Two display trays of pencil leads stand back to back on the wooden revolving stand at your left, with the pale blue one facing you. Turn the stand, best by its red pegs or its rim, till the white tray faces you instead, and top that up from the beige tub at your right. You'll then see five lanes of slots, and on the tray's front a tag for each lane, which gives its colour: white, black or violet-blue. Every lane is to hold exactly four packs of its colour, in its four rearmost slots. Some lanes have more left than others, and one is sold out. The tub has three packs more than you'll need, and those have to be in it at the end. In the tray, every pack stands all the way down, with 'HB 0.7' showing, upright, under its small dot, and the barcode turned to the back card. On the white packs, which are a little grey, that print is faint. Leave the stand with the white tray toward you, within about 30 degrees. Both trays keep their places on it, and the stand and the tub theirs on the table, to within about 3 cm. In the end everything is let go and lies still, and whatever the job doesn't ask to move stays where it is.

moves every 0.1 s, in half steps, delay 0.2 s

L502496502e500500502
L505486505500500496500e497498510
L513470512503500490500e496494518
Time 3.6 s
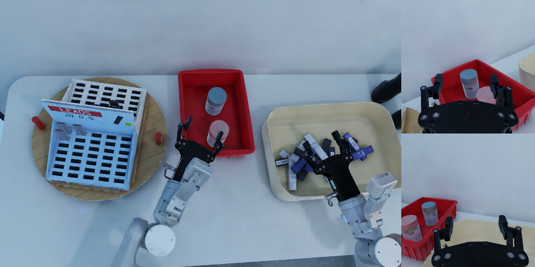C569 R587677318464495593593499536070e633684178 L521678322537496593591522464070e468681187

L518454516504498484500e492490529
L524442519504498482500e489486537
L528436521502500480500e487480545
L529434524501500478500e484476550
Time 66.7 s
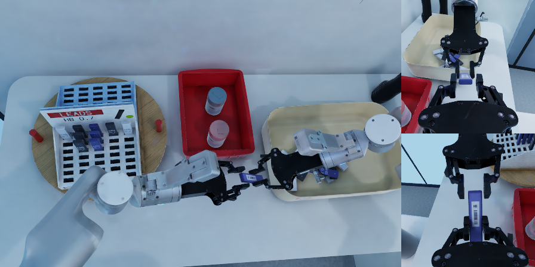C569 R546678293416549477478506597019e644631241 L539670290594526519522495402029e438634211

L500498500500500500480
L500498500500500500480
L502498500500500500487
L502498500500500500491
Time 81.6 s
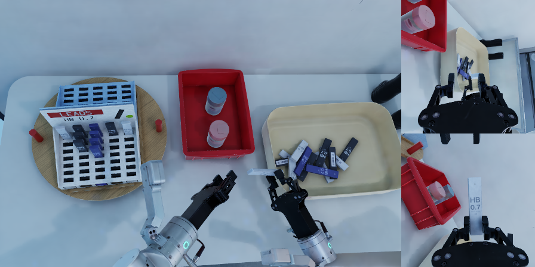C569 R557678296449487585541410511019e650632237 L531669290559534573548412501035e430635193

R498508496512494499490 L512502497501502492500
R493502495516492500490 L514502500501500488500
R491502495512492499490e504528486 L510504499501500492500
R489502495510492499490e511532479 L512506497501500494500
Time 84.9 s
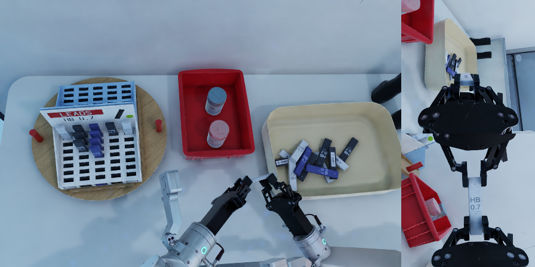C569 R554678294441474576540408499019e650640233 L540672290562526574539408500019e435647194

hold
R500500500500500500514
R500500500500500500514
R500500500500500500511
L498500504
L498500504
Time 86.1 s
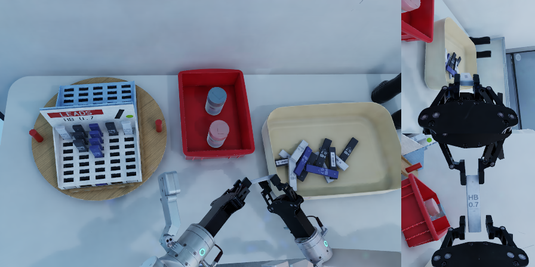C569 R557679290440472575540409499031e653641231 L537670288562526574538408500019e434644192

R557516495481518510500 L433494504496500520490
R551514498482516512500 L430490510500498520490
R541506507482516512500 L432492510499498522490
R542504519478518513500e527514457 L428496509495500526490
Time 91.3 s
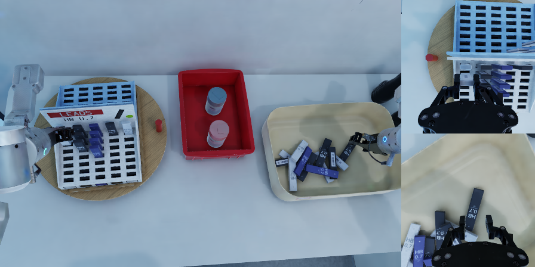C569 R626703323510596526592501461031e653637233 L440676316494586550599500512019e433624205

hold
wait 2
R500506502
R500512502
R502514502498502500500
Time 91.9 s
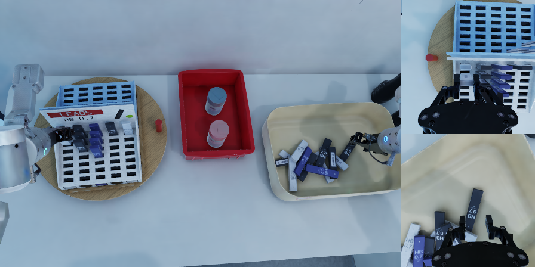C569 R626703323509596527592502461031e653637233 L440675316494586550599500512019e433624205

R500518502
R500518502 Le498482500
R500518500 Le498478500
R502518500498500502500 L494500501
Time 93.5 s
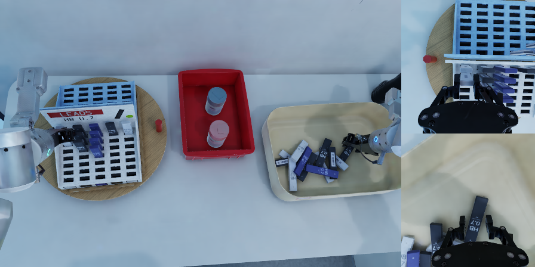C569 R626713325508597524592502460031e649639235 L440681317493586550599500513019e433620206

R500518498 L500522498e502486504
R500514498 L500518498e502482504
R500508498 L496510498
R500506498 L498510500
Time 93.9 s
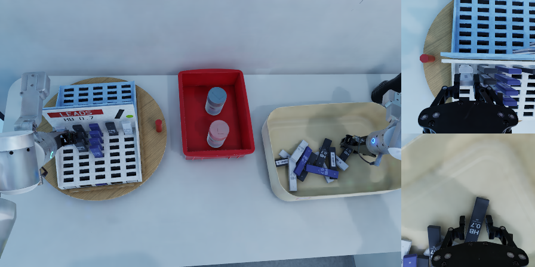C569 R626715325508597524592502460031e648640235 L440684316493587549599500513019e433620206

R500504498 L498514498
R500504498 L498518498
R500504498 L498516498
R500500500 L500500500
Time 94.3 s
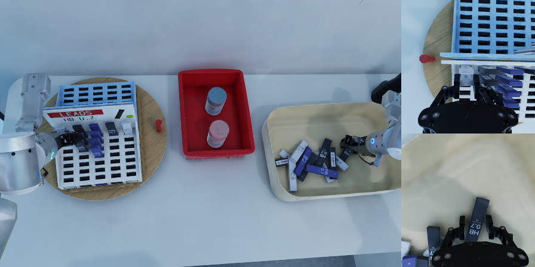C569 R626715325508597524592502460031e648640235 L440684317493586550599500513019e433619206

R500500500 L500500500500500500490
hold
hold
L498504498
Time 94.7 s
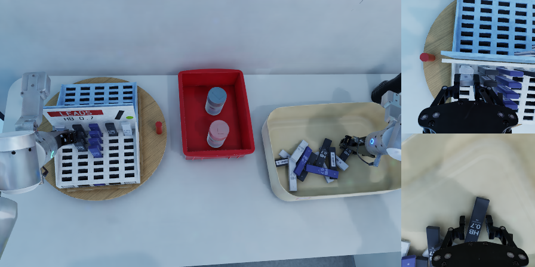C569 R626716325508597524592502460031e648640235 L440684317493586550599500513019e433619207

L498504498
hold
R500504500 L500502498500500500514
R500510500 L500502498500500500508
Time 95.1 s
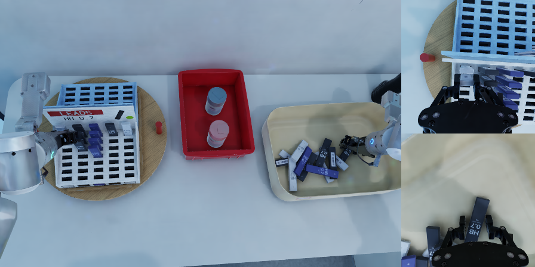C569 R626716325508597524592502460031e648640235 L440684317493586551599500513019e433619206

R500508500 L500502500500500500505
R500506498
R500502498500500500479
R500502498500500500479
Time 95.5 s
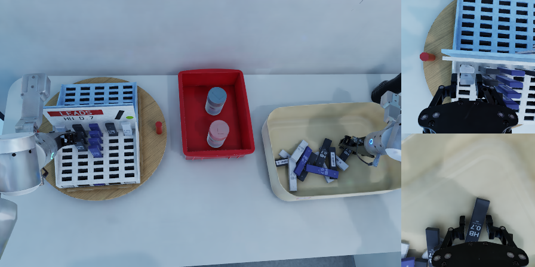C569 R626716325509597524592502460028e648641235 L440685317493586550599500513027e433619206

R500502498500500500485
R500502500500500500491
R500500500500500500491
R500500500500500500491
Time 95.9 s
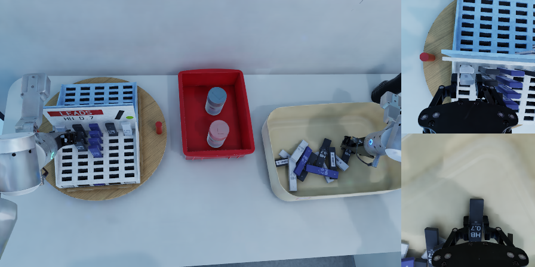C569 R626717325508597524592502460020e648641235 L440685317493586550599500513027e433619206

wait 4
R498472498 L502474486
R498442496 L503450472502500498500
R490416501509502509490 L510438451511500493500
R484408500514506516490 L512440431517498490500
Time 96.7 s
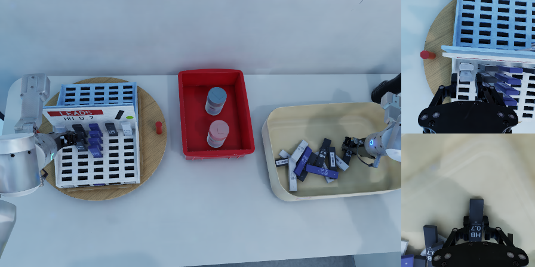C569 R626713323509597523592501460020e650639234 L440680314493586551599500513027e431618202

R482416496518508520490 L521454428518498488509
R476424497521508523490 L528462435516498486509
R482450496516506518490 L526474453511498489506
R479456491516508518490 L536488466510498487500
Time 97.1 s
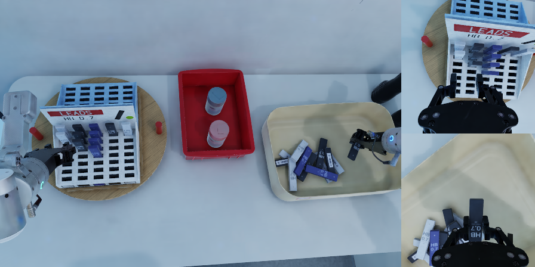C569 R621696323497594535588519456020e657637229 L446670302500579561599489513034e427616187

R469450488519510522490 L559494475508498481500
R475460489514506518490 L551500478506500485500
R467470486514506518490e516520470 L552504484506500487500
R452468484519510522490e516528464 L564506488506498483500
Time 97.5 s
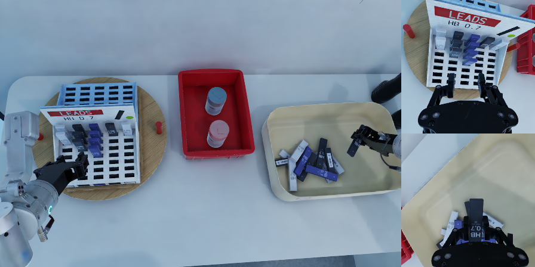C569 R616687322487588545582535455019e663637222 L455668297508575566597478514035e425616179

R460480483514506516490 L552508488504500486500
R458492479512504516490 L552508490504500486500
R446488479516508520490 L564508490506500483500
R460496479510504513490 L552510488504502486500
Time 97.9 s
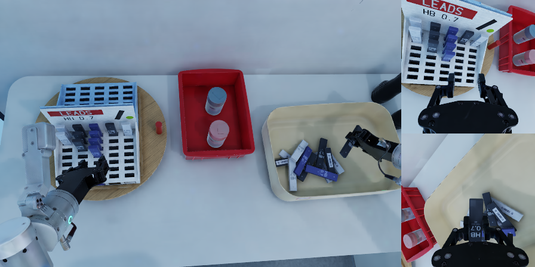C569 R608682320479580556573551455019e666640217 L465668296514570570593467514035e425616177

R458498479511504511490e495538477 L550510488502500486500
R448494480516508518490e491550473 L560506491504498482500
R427500469515506524490 L574510487506502481500
R433502470514506520490 L574510487506502481500
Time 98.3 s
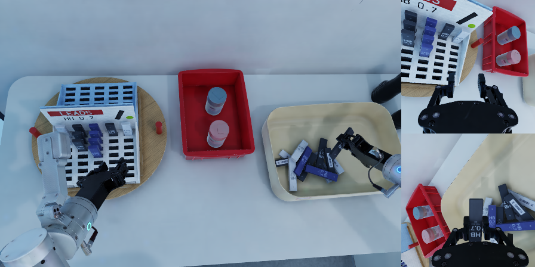C569 R598680316474571566565563457019e667645212 L476668295522565573589456513035e425617177

R437498472514506518490 L570512486504500482500
R437496474516506520490e479550477 L570510486504500482500
R439498472514504520490e475552477 L568510486504502482500
R439500472512506520490 L566510488504502482500
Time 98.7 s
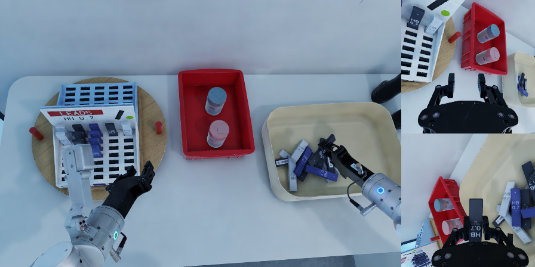C569 R586678312469558575553576463019e664653208 L490669294529557577582444510035e425618179

R445498475512506518490 L562510489504500482500
R443498475512504518490 L562510487504500482500
R446500477512506518490 L560510487504500482500
R448498478514506518490 L558508487506502481500
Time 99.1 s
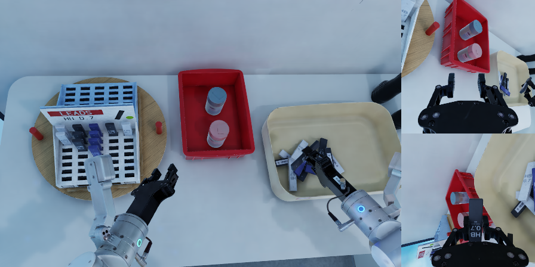C569 R576677308466547582541586468019e660661204 L502669293535549580574434508035e426619183

R450498478514506520490 L554508488507502479500
R454500480514506520490 L550510488505500478500
R456500481515506522490 L548510490507500479500
R458502481515506522490 L548510490507500477500
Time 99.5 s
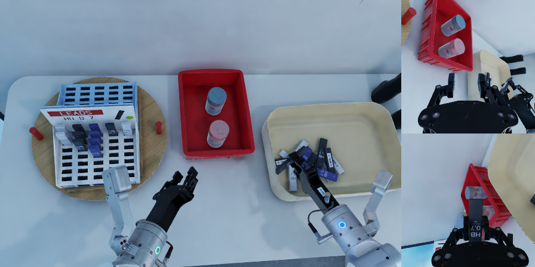C569 R566675304465530589526594479019e653669200 L513669292542537583562422503035e427623188

R464506484514508520490 L544512489505500476500
R465504486513508522490 L539512491505500476500
R465504486515508522490e450540462 L535512492507500479500
R469506486515510522490e446538461 L533512492507500479500
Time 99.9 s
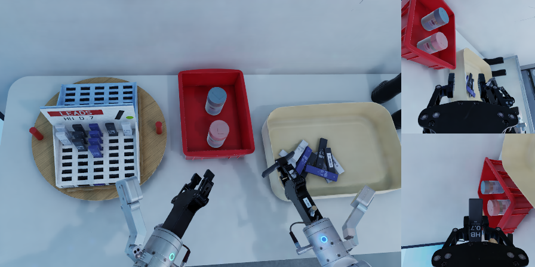C569 R560674302466515593512599488019e647675195 L520669291547525585550413498035e428627192

R473508487513510522490 L531512492504498480500
R473504489514508520490 L529512491504498482500e513542508
R483506494507504511490 L521510492501500488500e508534499
R487506494505504509490 L515510496499500490500
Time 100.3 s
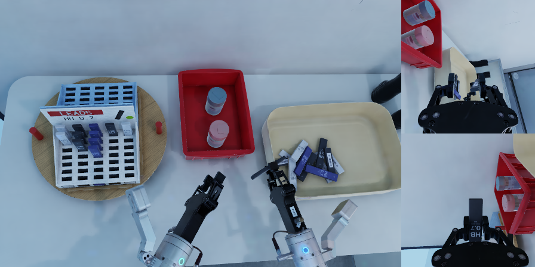C569 R554674299471498596496600501019e638681189 L526669290549513586537408493035e430632195

R489498495509504511490 L514506498501500488500
R487504494507504511490 L512504497503500490500
R488504497505504509490 L512506497503500492500
R486502496507504511490 L514504498503498490500
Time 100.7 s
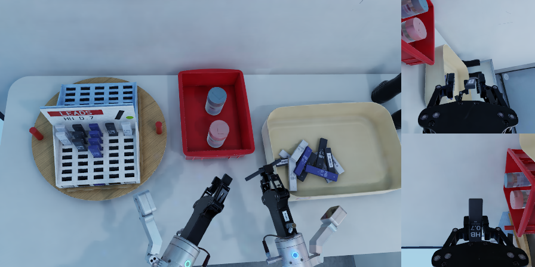C569 R552674298475491596489599507019e632684186 L529670289549507587530405491035e432638196

R488502497505502509490 L512504497501500492500e509528493
R490504497503502508490 L512504497501500492500e507528489
R490500497507504509490 L508506497501498492500
R492502497503502506490 L509506495
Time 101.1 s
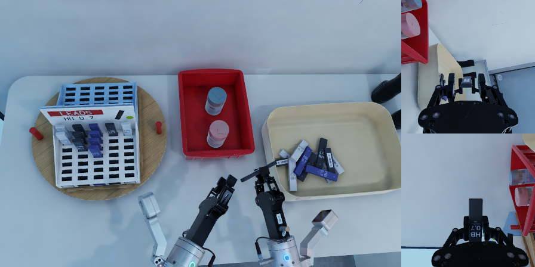C569 R550673298477485596484598511019e628685185 L531670290549503587525404489035e433641196

R496506500 L504502498
hold
hold
hold
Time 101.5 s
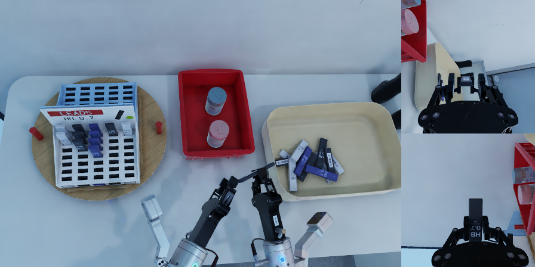C569 R549674297478483596482597513019e626686184 L532671289549502587523403489035e435644196

L510504503500502498494
L520506504500504498494
L524506503498504498495
L516502502
L514502502e506518497
L514502502500502498500e509520495
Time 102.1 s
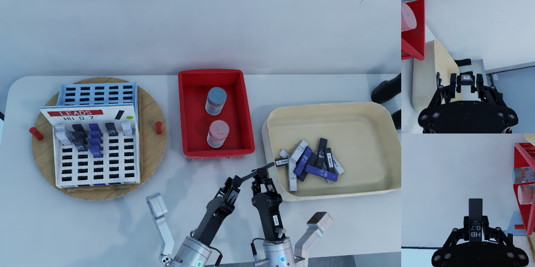C569 R549674297478483596482597513019e626686184 L536671290551501586522403488029e436646198

L516506500
L516506502500504498500
L516502502
L510502501
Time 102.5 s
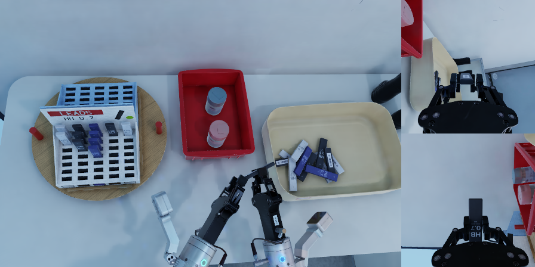C569 R549674297478483596482597513019e626686184 L539672290552500585521403488029e438648198

L504500500
Le501508492
L500500500500500500480e501508492
L500504498498500500480
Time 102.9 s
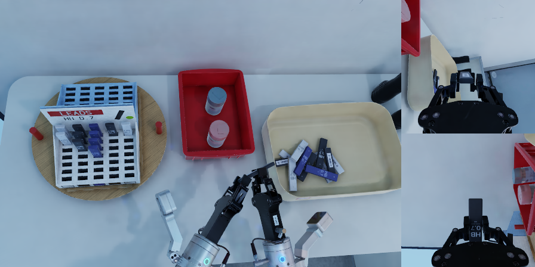C569 R549674297478483596482597513019e626686184 L539672291552500585521403487026e438649198

L502502498498500500487
L502500498500500500491
L502500498500500500491
L502500500500502500491
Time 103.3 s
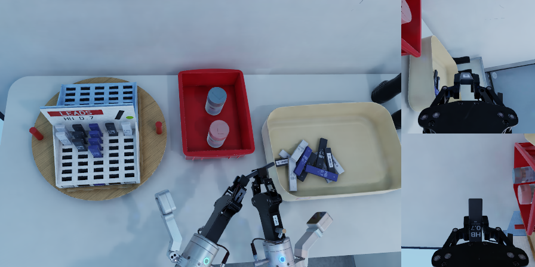C569 R549674297478483596481597513019e626686184 L539672291552500585521403488019e438650198

hold
hold
hold
hold
R500498500500500498514
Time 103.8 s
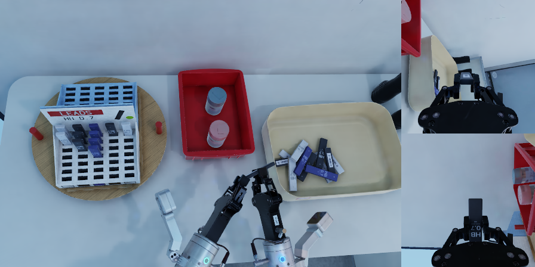C569 R549674297478483596481597513019e626686184 L539672291552501585521403488019e438650198

R500498500500500498513
R500498500500500500510
hold
hold
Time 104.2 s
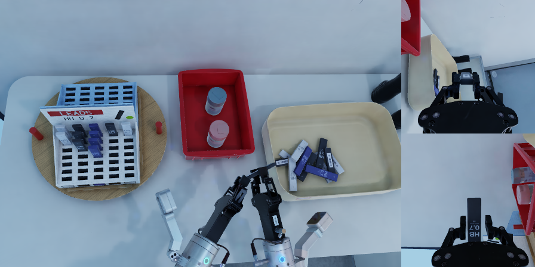C569 R549674297478484596482598512031e626686184 L540672291553500585521403488019e438650198

hold
hold
R508504471 L473496489500498502490
R513510443 L446494477500498504490
